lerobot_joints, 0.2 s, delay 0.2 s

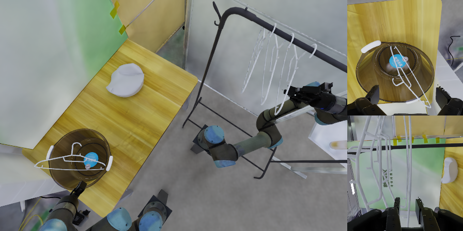R joints 147 -195 91 -77 -130 272, -129 -575 541, 95 31 0, -1 3 -100, 27. L joints 71 -126 113 -103 -83 -15, 375 357 402, 44 -1 -90, 2 100 0, 88. Camera 85 -6 1239, 17 -23 -96, -80 -61 0
{"right_j1.pos": 147.4, "right_j2.pos": -195.3, "right_j3.pos": 91.3, "right_j4.pos": -77.2, "right_j5.pos": -129.5, "right_j6.pos": 272.0, "right_grip.pos": 31, "left_j1.pos": 71.4, "left_j2.pos": -125.5, "left_j3.pos": 112.5, "left_j4.pos": -102.6, "left_j5.pos": -82.7, "left_j6.pos": -14.8, "left_grip.pos": 100}

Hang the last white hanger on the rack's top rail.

{"right_j1.pos": 144.9, "right_j2.pos": -192.7, "right_j3.pos": 88.1, "right_j4.pos": -76.7, "right_j5.pos": -127.1, "right_j6.pos": 272.0, "right_grip.pos": 32, "left_j1.pos": 71.4, "left_j2.pos": -125.5, "left_j3.pos": 112.5, "left_j4.pos": -102.6, "left_j5.pos": -82.7, "left_j6.pos": -14.8, "left_grip.pos": 100}
